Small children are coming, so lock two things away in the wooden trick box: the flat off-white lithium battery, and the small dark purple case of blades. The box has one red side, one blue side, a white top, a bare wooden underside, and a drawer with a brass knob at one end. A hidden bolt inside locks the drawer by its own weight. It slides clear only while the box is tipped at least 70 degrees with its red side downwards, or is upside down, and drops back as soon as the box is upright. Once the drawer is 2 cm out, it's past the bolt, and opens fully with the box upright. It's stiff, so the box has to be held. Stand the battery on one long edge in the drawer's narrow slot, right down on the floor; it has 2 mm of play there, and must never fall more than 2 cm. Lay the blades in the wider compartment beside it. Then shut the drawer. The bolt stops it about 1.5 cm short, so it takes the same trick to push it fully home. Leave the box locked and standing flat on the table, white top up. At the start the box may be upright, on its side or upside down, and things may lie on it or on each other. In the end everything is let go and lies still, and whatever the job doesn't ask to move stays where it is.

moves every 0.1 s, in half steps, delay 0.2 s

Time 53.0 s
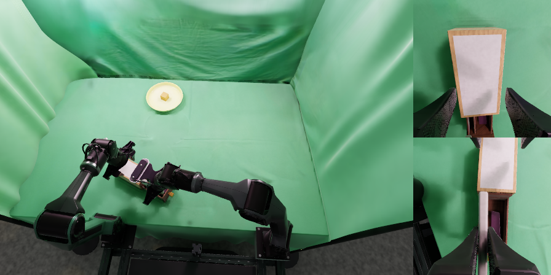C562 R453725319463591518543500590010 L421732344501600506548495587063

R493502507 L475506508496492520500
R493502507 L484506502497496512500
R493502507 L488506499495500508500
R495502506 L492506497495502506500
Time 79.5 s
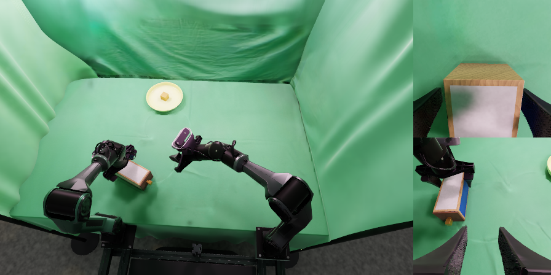C562 R474713346430566527545511588039 L414743347487599503548504588099

L517414492
L513446493
L511472495
L508488499
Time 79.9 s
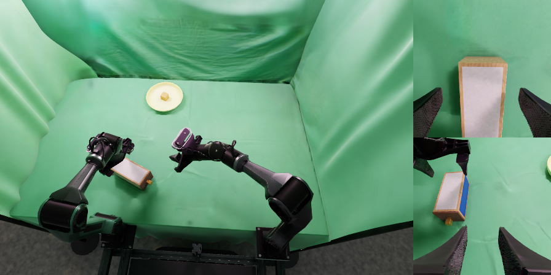C562 R474713346430566527545511588039 L415730347486599504548503588099

L510490501
L510490501
L510492501
L508494501
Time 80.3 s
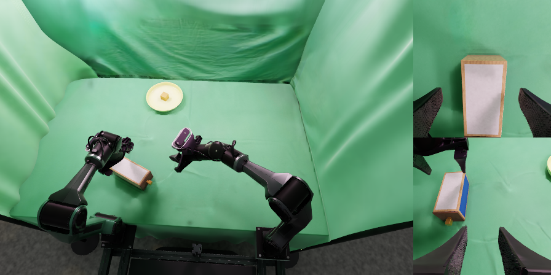C562 R474713346430566527545511588039 L416729346487599503548504588099

L504496500
hold
hold
hold
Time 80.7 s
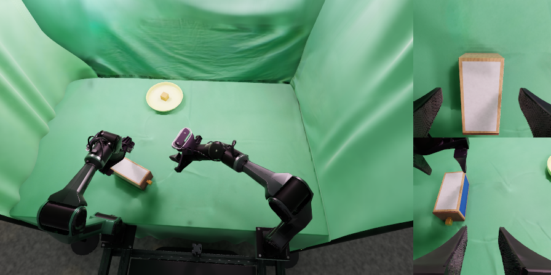C562 R474713346430566527545511588039 L416728347488599504548502588099

hold
hold
hold
hold
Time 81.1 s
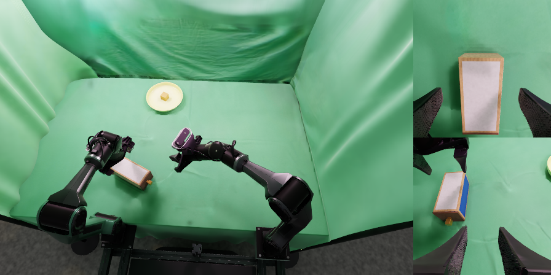C562 R474713346430566527545511588039 L416728347488599504548502588099

hold
hold
hold
hold
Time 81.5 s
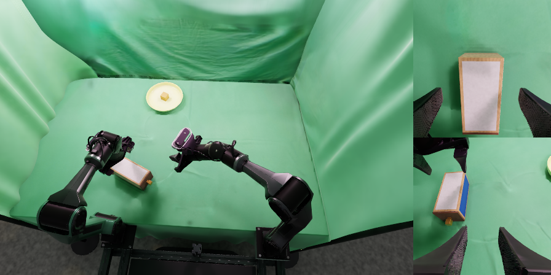C562 R474713346430566527545511588039 L416728347488599504548502588099

hold
hold
hold
hold
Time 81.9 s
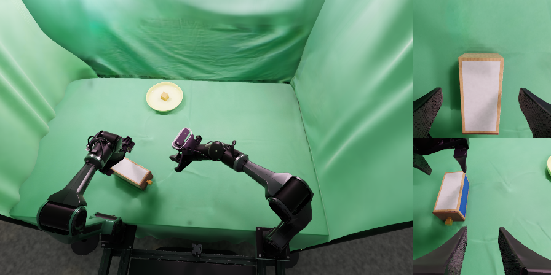C562 R474713346430566527545511588039 L416728347488599504548502588099

done
